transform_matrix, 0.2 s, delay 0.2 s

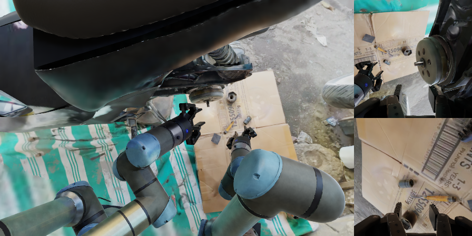R 467 -254 134, 59 -17 -79, -48 71 -52, 46. L 448 -35 427, 50 -49 -71, 87 29 41, 44. Camera 270 24 1219, 20 2 -98, 11 -99 0
right matrix: -0.645 -0.480 0.594 0.467 -0.684 0.709 -0.170 -0.254 -0.340 -0.516 -0.786 0.134; gripper: 0.046
left matrix: -0.008 0.865 0.502 0.448 0.823 0.291 -0.488 -0.035 -0.568 0.409 -0.714 0.427; gripper: 0.044

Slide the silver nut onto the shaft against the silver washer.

right matrix: -0.519 -0.786 0.336 0.417 -0.853 0.499 -0.151 -0.299 -0.049 -0.365 -0.930 0.094
left matrix: -0.009 0.865 0.502 0.448 0.823 0.291 -0.488 -0.035 -0.568 0.409 -0.714 0.427
